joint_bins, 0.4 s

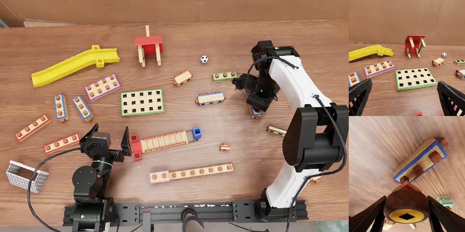R joints 2 114 89 -74 10 -49, 346 -271 88, -11 -19 -98, 80 -60 3, 51. L joints -3 1 1 -7 5 -1, 243 221 164, 98 -15 -15, -14 -99 4, 90. Camera 27 32 872, 34 0 -94, -2 -100 -1

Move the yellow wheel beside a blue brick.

129 133 127 128 129 129 30 128 128 128 128 128 128 255
